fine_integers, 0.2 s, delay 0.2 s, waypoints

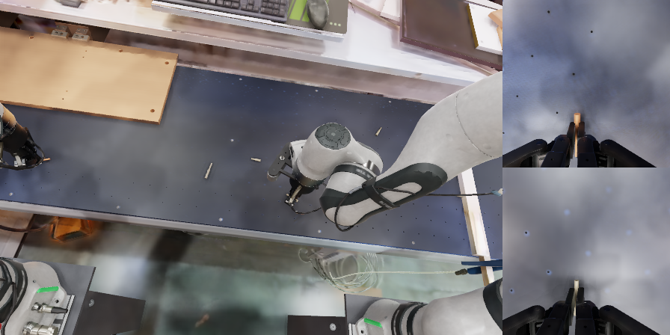R 340 -193 13, 0 0 -100, 89 -46 0, 7. L 354 586 13, 0 0 -100, 92 38 0, 7. Camera 0 1 838, 46 -6 -89, 9 -99 11
34015,-19321,1300,-26838,-16318,-27,666,35432,58638,1295,17397,26108,39,714

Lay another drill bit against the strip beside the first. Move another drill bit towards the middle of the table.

34061,-19818,2800,-26933,-16133,-32,4,35464,58642,2305,17399,26216,-109,9
